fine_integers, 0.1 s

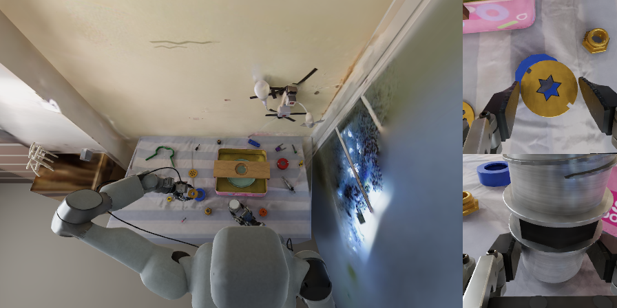R 316 32 24, 68 64 -34, 69 -73 0, 56. L 370 257 95, 5 -54 -84, -100 1 -7, 55. Camera 36 25 1293, 43 1 -90, 0 -100 -1
31586,3203,2372,-21164,-8404,-14794,5592,36988,25704,9452,18928,-19527,6232,5470

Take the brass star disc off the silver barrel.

31603,3194,2365,-21167,-8402,-14780,4233,40765,30851,5713,18858,-19369,5682,4035
